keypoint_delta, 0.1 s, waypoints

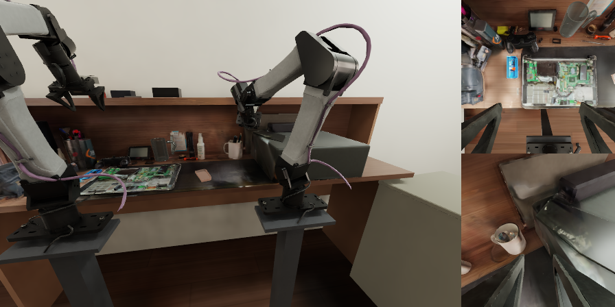R 96 123 784, 23 51 83, 95 8 -31, 33. L -506 28 598, -6 88 47, 99 0 14, 90. Camera 338, 0 32 95, 100 0 0

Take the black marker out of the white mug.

R462532521535459513521469505
